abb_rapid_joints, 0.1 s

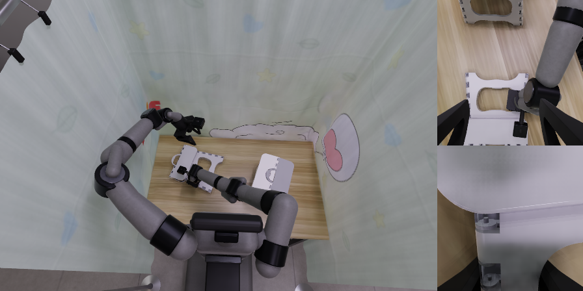R joints -19 -29 -58 -32 -5 53 -16, 368 179 13, 6 16 -99, 92 -38 0, 40. L joints -102 53 -97 -84 52 -9 -74, 411 140 457, -15 -56 -82, -97 26 1, 57. Camera -119 22 1350, 49 2 -87, 5 -100 1
T_ROB_R: MoveAbsJ [-19.2,-29.3,-57.8,-31.6,-4.8,53.3,-15.8], vmax, fine, tool0;
T_ROB_R: g_MoveTo 39.7;
T_ROB_L: MoveAbsJ [-102.2,52.8,-97.2,-83.5,51.5,-9.5,-74.1], vmax, fine, tool0;
T_ROB_L: g_MoveTo 57.4;

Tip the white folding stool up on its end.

T_ROB_R: MoveAbsJ [-19.0,-29.3,-57.7,-31.7,-4.7,53.0,-15.9], vmax, fine, tool0;
T_ROB_R: g_MoveTo 0.0;
T_ROB_L: g_MoveTo 58.4;
